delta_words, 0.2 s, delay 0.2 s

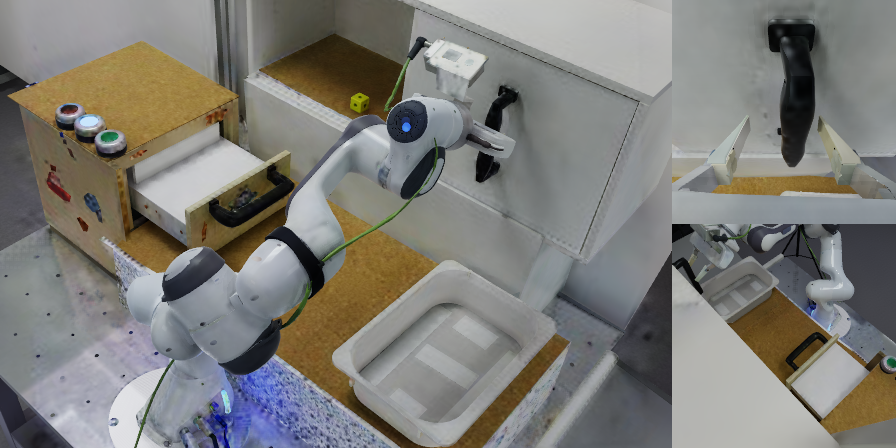R 331 831 1247, 56 48 68, 77 2 -64, 71. Camera 1284, 3 66 75, 100 -5 0

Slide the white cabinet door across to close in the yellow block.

R right 15 down 5 away 4 tipnear 2 cw 1 open 1
